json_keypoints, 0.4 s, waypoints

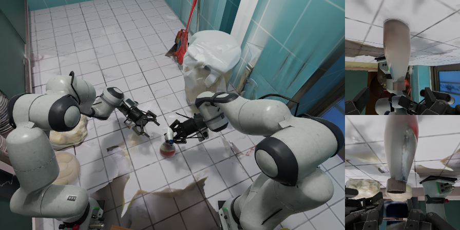R 335 -27 198, -22 83 -51, -96 -26 -1, 38. L 392 46 165, -54 -77 -34, 82 -58 -1, 88. Camera -122 -31 1108, 55 -2 -83, 0 -100 2
{"right": {"points": [361.6, -127.0, 259.5, 362.9, -19.7, 198.5, 306.9, -35.1, 197.8]}, "left": {"points": [457.2, 138.7, 205.3, 436.1, 15.4, 164.8, 348.0, 77.3, 165.3]}}

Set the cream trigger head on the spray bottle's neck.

{"right": {"points": [361.9, -126.8, 248.9, 344.8, -24.5, 187.7, 325.5, -29.8, 187.5]}}
